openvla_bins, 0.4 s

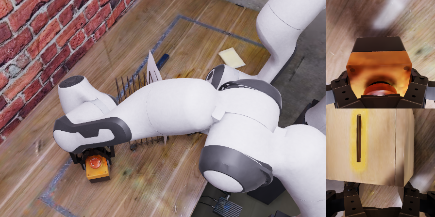R 73 83 1070, -38 34 86, 92 14 35, 47. L -218 187 972, 7 79 61, 98 -17 10, 65. Camera 996, 0 -54 -84

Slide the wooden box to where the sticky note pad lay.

122 111 139 129 144 152 144 131 131 126 128 128 128 75
